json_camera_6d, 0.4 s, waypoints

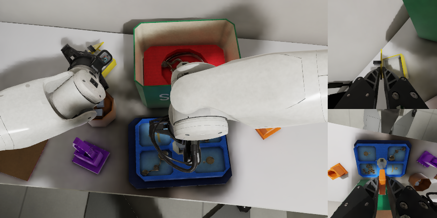R 45 47 662, -1 25 97, -100 5 -3, 13. L -209 -147 821, -9 -49 87, 61 67 43, 4. Camera 787, 0 -40 -92
{"right": {"position": [0.045, 0.047, 0.662], "rotation": [0.057, 0.967, -0.250, -0.998, 0.052, -0.025], "gripper": 0.013}, "left": {"position": [-0.209, -0.147, 0.821], "rotation": [0.788, -0.568, -0.238, 0.610, 0.665, 0.431], "gripper": 0.004}}

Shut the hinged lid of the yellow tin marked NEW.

{"right": {"position": [0.045, 0.049, 0.663], "rotation": [0.057, 0.966, -0.253, -0.998, 0.052, -0.027], "gripper": 0.000}, "left": {"position": [-0.204, -0.142, 0.823], "rotation": [0.799, -0.552, -0.238, 0.595, 0.672, 0.441], "gripper": 0.016}}
